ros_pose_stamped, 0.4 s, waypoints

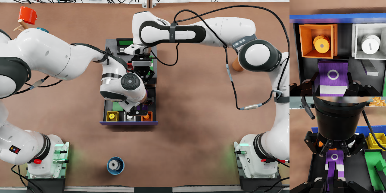R 302 43 126, -70 0 -72, 1 100 -1, 13. L 227 45 56, 7 -9 -99, 1 100 -9, 55. Camera -99 22 1033, 36 1 -93, 0 -100 -1
right_pose: {position: {x: 0.3020, y: 0.0429, z: 0.1256}, orientation: {x: -0.006, y: -0.927, z: 0.003, w: 0.376}}
right_gripper: {position: 0.0128}
left_pose: {position: {x: 0.2274, y: 0.0452, z: 0.0564}, orientation: {x: 0.002, y: 0.998, z: -0.046, w: 0.035}}
left_gripper: {position: 0.0546}

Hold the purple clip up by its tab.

right_pose: {position: {x: 0.3019, y: 0.0430, z: 0.1252}, orientation: {x: -0.004, y: -0.926, z: 0.001, w: 0.379}}
right_gripper: {position: 0.0000}
left_pose: {position: {x: 0.2271, y: 0.0454, z: 0.0451}, orientation: {x: -0.001, y: 0.999, z: -0.041, w: 0.030}}
left_gripper: {position: 0.0140}
